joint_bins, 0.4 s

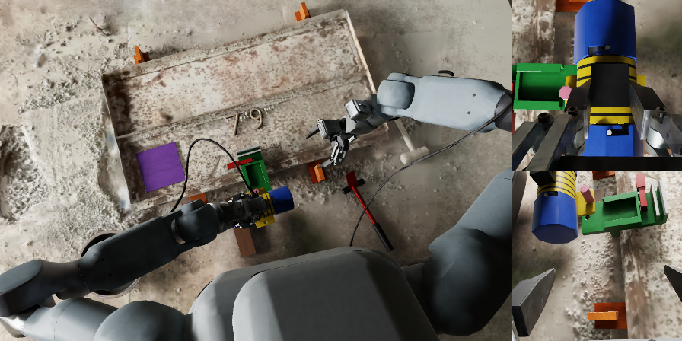R joints 29 37 -111 92 54 9 -41, 333 -163 232, -17 63 -76, 98 7 -17, 95. L joints 30 -35 56 -123 -26 41 11, 218 9 201, 8 -52 -85, -99 -10 -3, 30. Camera 140 43 1331, 16 -3 -99, -21 -98 0

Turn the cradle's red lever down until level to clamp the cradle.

128 128 128 128 128 128 128 240 122 123 138 133 128 125 125 0
